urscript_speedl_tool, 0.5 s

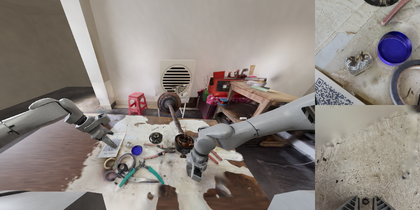R 211 649 259, 0 100 0, -91 0 41, 16. L -301 514 409, 35 91 24, 55 0 -83, 119. Base. Camera 667, 0 50 87, 100 0 0

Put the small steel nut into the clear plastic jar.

speedl(in_tool([0.002, -0.002, 0.012, 0.00, 0.00, 0.00]), a=5) # right
rq_move(232) # right
speedl(in_tool([0.000, 0.000, 0.000, 0.00, 0.00, 0.00]), a=5) # left
rq_move(2) # left
set_base([0.000, 0.000, 0.000])
